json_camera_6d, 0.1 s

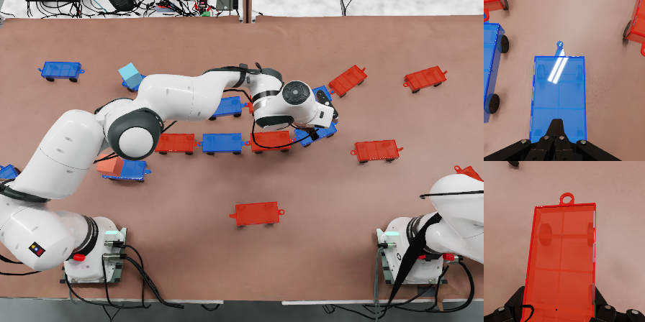R 805 125 985, -36 11 93, 81 -45 37, 72. L 256 -113 1083, 33 19 92, 40 86 -33, 0. Camera 1041, -1 -34 -94
{"right": {"position": [0.805, 0.125, 0.985], "rotation": [-0.457, -0.886, -0.071, 0.812, -0.449, 0.372], "gripper": 0.072}, "left": {"position": [0.256, -0.113, 1.083], "rotation": [0.852, -0.480, -0.206, 0.403, 0.855, -0.325], "gripper": 0.000}}

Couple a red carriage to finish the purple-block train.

{"right": {"position": [0.779, 0.099, 0.948], "rotation": [-0.501, -0.862, -0.079, 0.781, -0.490, 0.387], "gripper": 0.032}, "left": {"position": [0.257, -0.110, 1.092], "rotation": [0.852, -0.482, -0.202, 0.409, 0.856, -0.318], "gripper": 0.000}}
